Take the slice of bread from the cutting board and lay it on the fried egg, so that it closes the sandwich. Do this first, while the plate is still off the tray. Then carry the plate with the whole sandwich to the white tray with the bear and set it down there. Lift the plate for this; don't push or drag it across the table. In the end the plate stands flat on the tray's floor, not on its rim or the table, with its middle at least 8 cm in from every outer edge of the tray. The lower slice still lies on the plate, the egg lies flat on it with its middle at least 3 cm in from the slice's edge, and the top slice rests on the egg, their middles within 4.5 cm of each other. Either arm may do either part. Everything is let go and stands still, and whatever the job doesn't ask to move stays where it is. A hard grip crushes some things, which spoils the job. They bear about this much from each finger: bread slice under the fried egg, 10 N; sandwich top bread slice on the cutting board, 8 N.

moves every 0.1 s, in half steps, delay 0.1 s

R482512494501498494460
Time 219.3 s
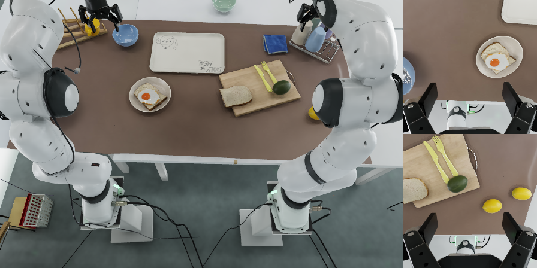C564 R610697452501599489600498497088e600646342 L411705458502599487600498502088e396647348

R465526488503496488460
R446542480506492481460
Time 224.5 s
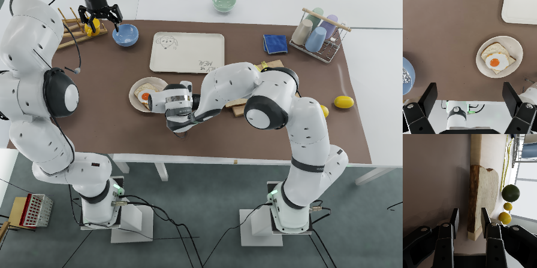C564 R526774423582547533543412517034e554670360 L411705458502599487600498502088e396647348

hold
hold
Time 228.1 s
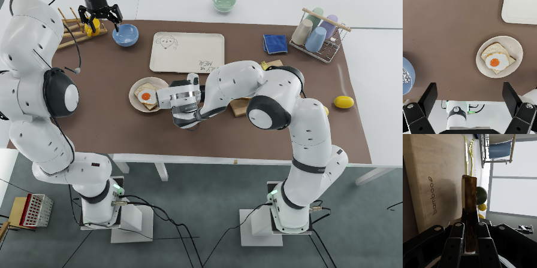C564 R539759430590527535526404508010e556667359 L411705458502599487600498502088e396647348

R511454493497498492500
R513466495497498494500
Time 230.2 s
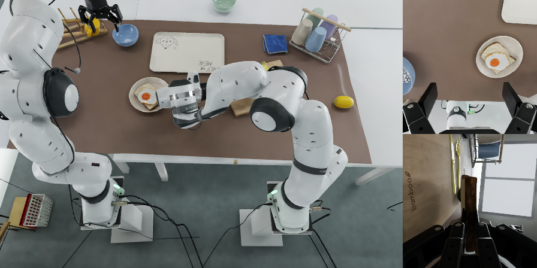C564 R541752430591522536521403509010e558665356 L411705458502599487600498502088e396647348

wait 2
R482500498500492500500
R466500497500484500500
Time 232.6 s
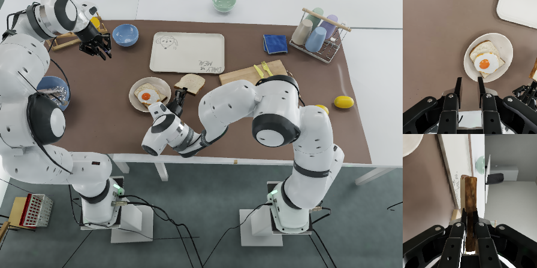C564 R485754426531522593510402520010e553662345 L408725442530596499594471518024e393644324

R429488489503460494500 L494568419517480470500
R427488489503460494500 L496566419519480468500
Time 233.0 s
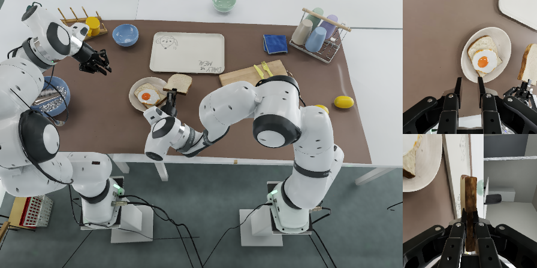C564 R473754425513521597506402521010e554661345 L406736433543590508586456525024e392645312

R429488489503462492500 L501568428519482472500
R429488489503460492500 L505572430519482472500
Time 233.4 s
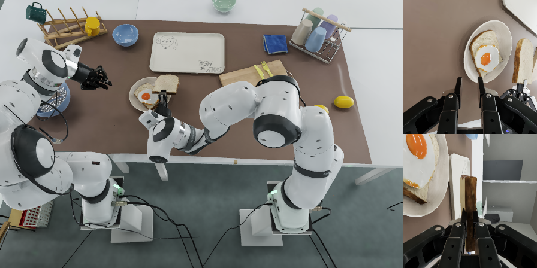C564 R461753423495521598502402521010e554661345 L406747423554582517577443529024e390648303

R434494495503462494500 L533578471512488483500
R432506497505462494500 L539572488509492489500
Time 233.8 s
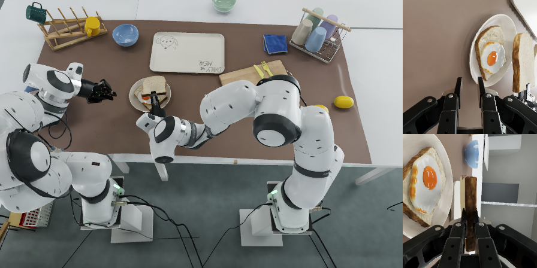C564 R450754421476520595496402520010e554661345 L409759419559577524570436531024e388648302

R460534502500480498500 L519532508
R468544503498486498500 L509518509
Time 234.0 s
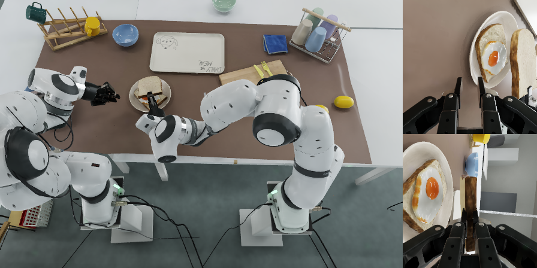C564 R447754420470520593494402519010e554662346 L411762418560576525570435530024e387648303

R471548505496488500500 L503510508
R475544508496492500500 L503504510
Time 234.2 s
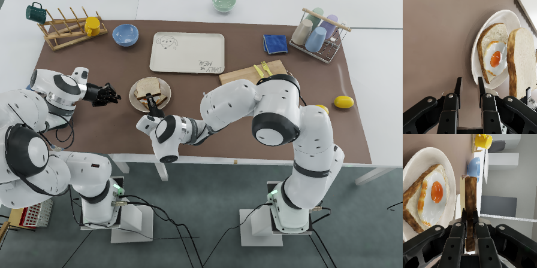C564 R445756419467521592492402520010e554662346 L412763418560576524570435531024e387647305

R479538510496494500500 L503500510
R481532512 L505500511
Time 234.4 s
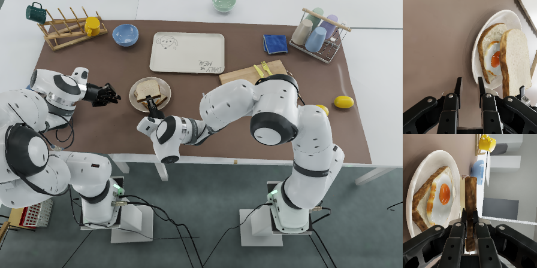C564 R445759419466522591491403521010e553663347 L412763418560576525570435531024e387647305

R481528512 L505502509e507496511
R481528512 L504502504e509496509
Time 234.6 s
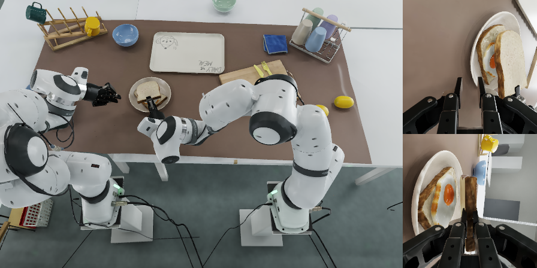C564 R445761419465523591491403521010e553663347 L412763419560576526569435530024e386647305

R481530512498498502500 L500504502
R481530512 L498504502
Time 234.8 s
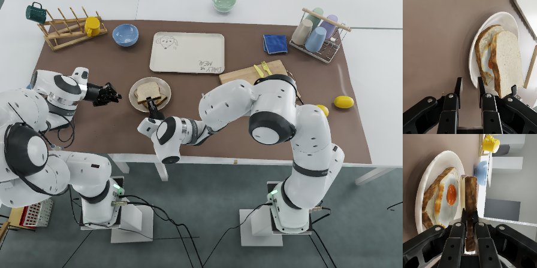C564 R445762419465524591491403522010e552664348 L413763419561575526569434530024e387647306

R481526512 L496500502
R481520512 L496498502
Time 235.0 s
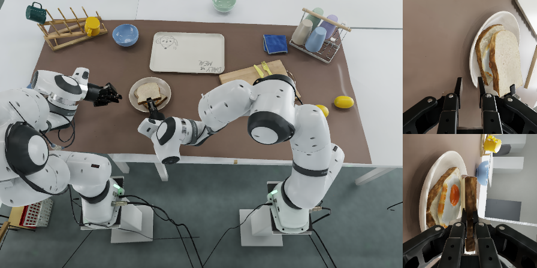C564 R445764419465524591490403522010e552665348 L413764419560575526569434530024e387647306

R483516512 L496498502
R483512512
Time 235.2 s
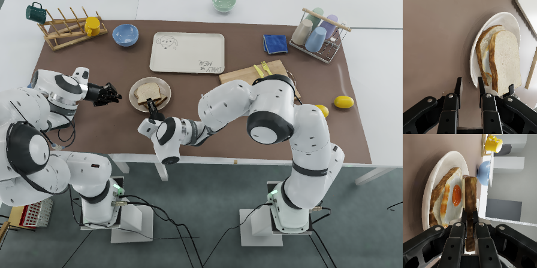C564 R445764419465525591490403523010e551665348 L412764420560576526570435530024e387647306

R483510512
R485510513
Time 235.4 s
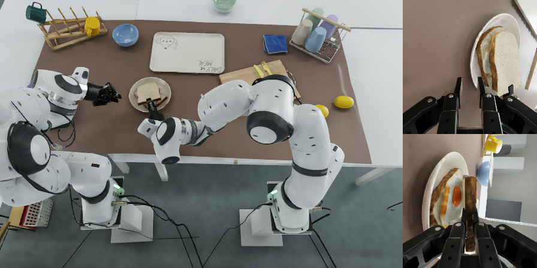C564 R444764419465524590491403522010e551665349 L412764420560576526570435530024e388647306

R489510509
R494506503 L502498498
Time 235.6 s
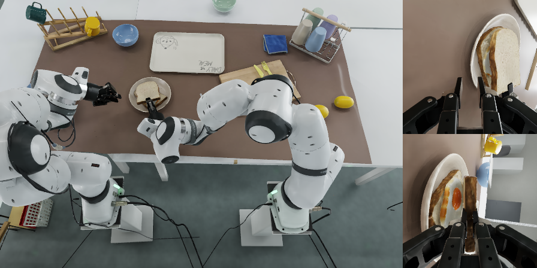C564 R443765420464524590491403522010e550666350 L412764420559576526570435530024e388647306

R496502498 L502498498
R498498496
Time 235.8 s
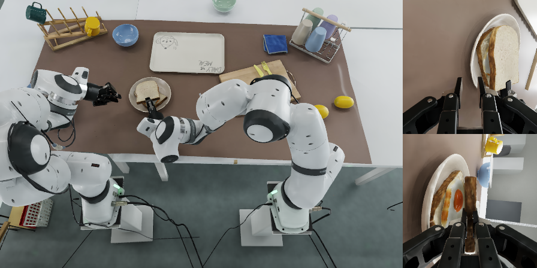C564 R443766421465524590491403522010e550667350 L412764420560576526570435530024e388647306

R501494494
R502494496
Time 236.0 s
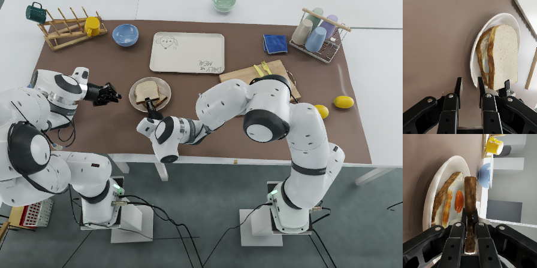C564 R442766420464524590491403523010e550667351 L412763420560576526570435530024e388647306

R504496498
R504496498
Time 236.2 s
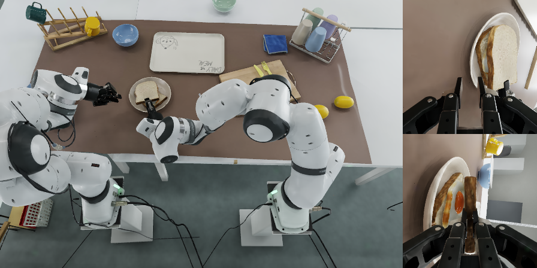C564 R442766420464524590492403523010e550667351 L412763420560576526569435530024e388647306

R504496500
R504496500
R504496500
R504496498
R504494500498500498508
R504492500496500498508
R504492496494500497514
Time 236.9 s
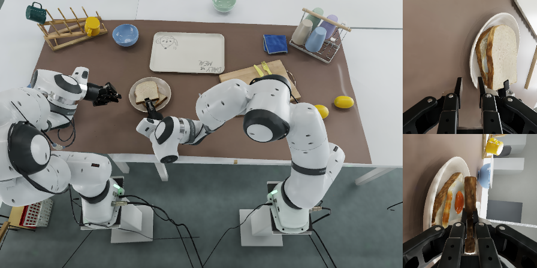C564 R442766420464524590492403523013e550667351 L412763420560576526569435530024e388647306

R507490493492500495507
R510492479492500495506 L512514505
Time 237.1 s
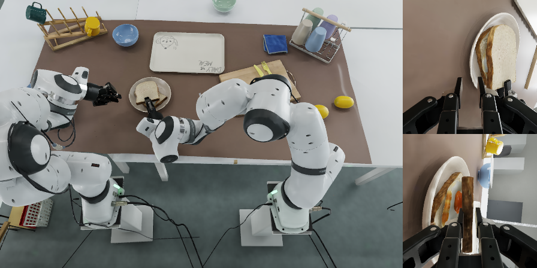C564 R442766420464525590492403523021e550667351 L412763420560576526569435530024e388647306

R517492468494500495500 L525528511
R527492450494502495500 L539546516
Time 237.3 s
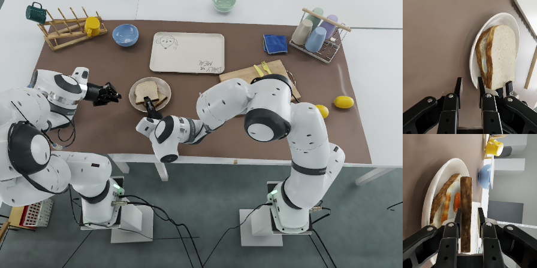C564 R442766420463525590492403524024e550667351 L413763420561575526569434530024e388647307

R536490439494502495500 L546560521
R543468432495504493500 L546566523
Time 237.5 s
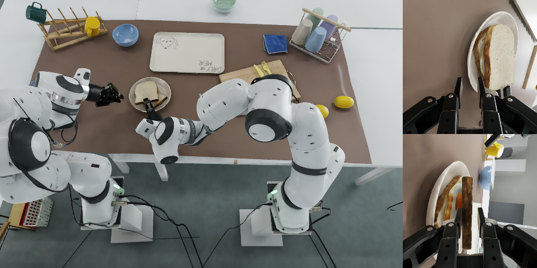C564 R442766417463526589491404525024e551666350 L415766420562574527568432529024e388646310

R545448430495504493500 L542564522497500506500
R547428430491504493500 L532552521497500508500
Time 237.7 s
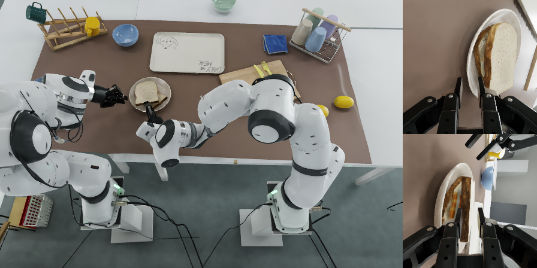C564 R443765412463528589491404527024e552664348 L419770421562574526567432529024e388645316

R549416429487504491500 L522540518499500508500
R547424436485502490500 L515528516499500506500
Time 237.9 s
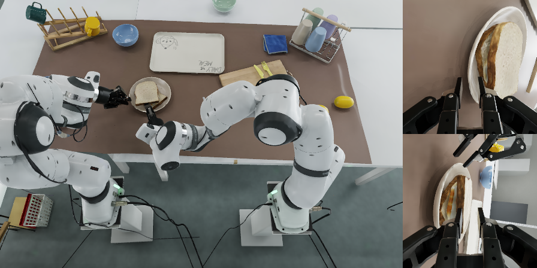C564 R444760408464530588490405528024e555661345 L421773422562574525568433530024e388645321

R546422440479500488500 L511518511
R546424442475500487500 L509514509
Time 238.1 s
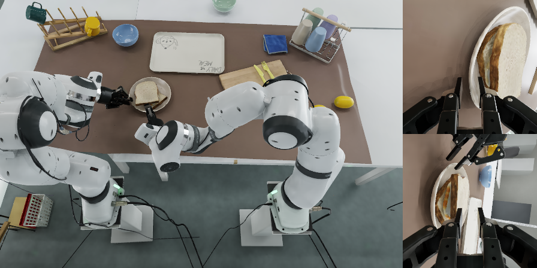C564 R446754403465533587489406531024e560656341 L422775423562574525568433530024e389644325

R543432450475502487500 L507510507
R539434456475500487500 L508508505
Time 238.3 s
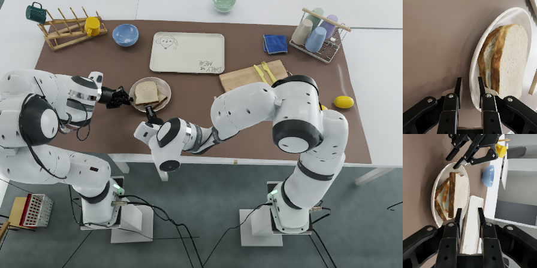C564 R448749400466539585486408537024e564653337 L422776424562574525568433530024e389644326

R536444461475500489500 L506506503501498506500
R531452467475500489500 L506506503501498506500
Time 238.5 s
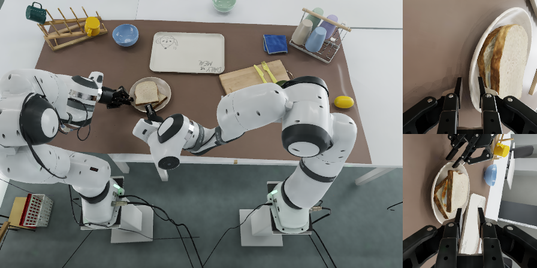C564 R449744397467545583483411542024e568650334 L423776424562574525568433530024e390644326

R529460471479500492500 L504506502501498506500
R524472478484500494500 L504506502
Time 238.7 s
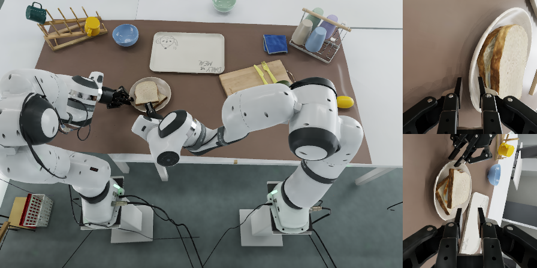C564 R450740395468550580481413547024e572648331 L423776424562574525568433530024e390644326

R522480478486500497500 L504506500
R520484480486500497500 L502504498
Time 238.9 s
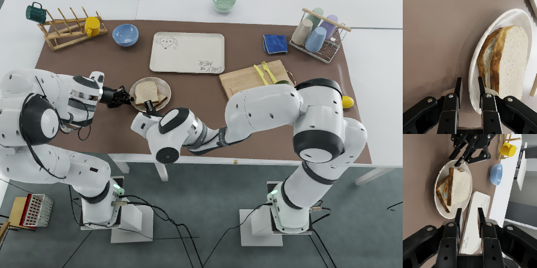C564 R451738394469553579480415549024e574647330 L423776425561575526569434529024e390644326

R520484480486500495500 L500504496
R518480480486500497500 L498502496
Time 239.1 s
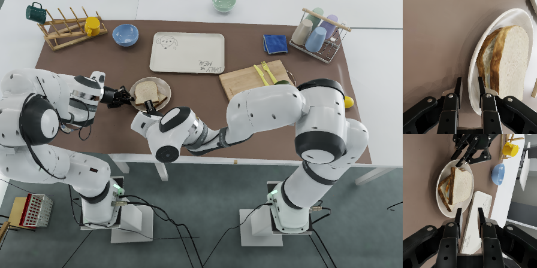C564 R452737393469555578479416551024e574647329 L423777425560576526570435529024e390644327

R518476480486500497500
R516476480486500497500
